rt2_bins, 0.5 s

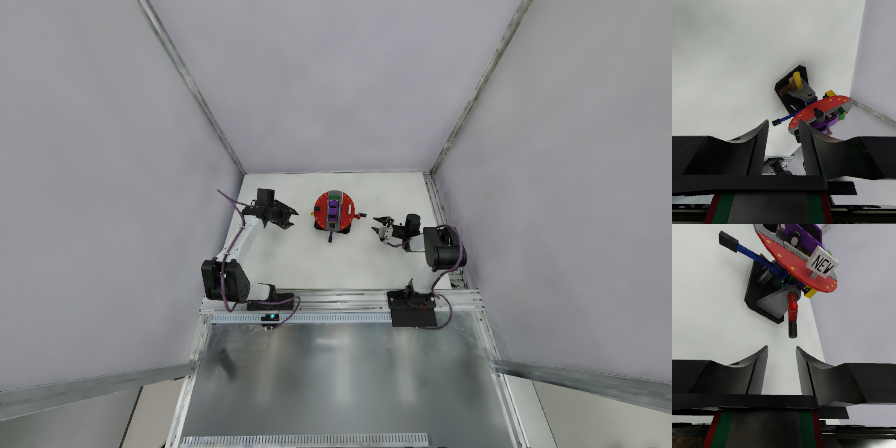R 345 -171 85, 39 90 -18, 66 -15 73, 43. L 334 207 170, 51 -23 -83, 69 -47 55, 45. Camera -146 2 970, 49 1 -87, -1 -100 -2

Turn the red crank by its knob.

0 141 129 122 128 129 128 127 128 128 128 128 128 128 121
